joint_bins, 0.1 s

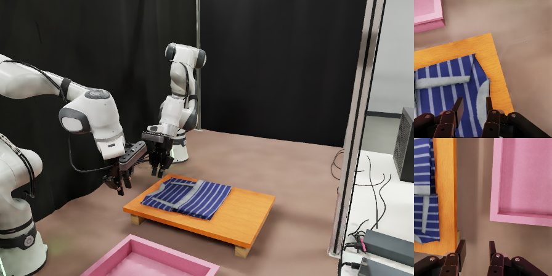R joints 4 -43 27 -158 33 120 8, 283 -305 257, 0 21 -98, -1 -98 -21, 35. L joints 3 15 -69 -138 -3 165 45, 223 -22 177, -5 -44 -90, -97 24 -6, 34. Camera 948 -1052 768, -40 86 -32, 91 42 0

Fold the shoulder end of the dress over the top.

128 128 128 128 128 128 128 98 128 130 127 129 128 126 128 99
